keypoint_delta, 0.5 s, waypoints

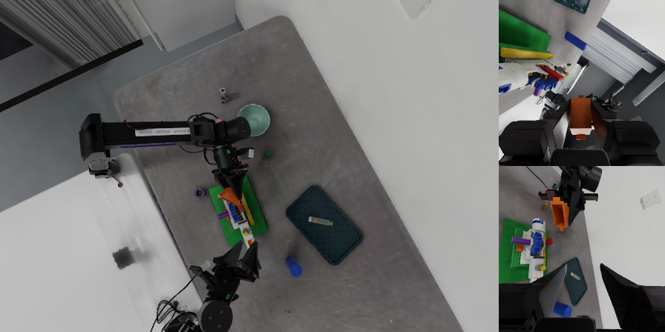R -6 660 -135, 45 47 76, 60 -79 13, 59. L -40 723 -6, 27 19 -94, 56 -83 -1, 30. Camera 936, 0 99 11, 100 0 0

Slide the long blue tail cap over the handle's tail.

R533473481504556411523570441 L500500500483525500516475500
